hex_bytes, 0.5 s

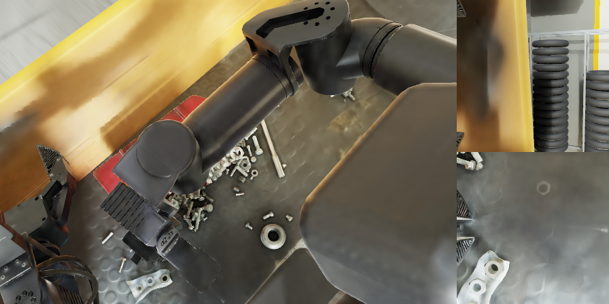R -123 769 127, -2 100 -1, -63 -2 -78, 18. L -318 518 207, -52 28 81, 84 -2 55, 103. Camera 789, 0 92 40, 100 0 0

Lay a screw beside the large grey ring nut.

7E77E278F8088007FBFAF800800800800800800000
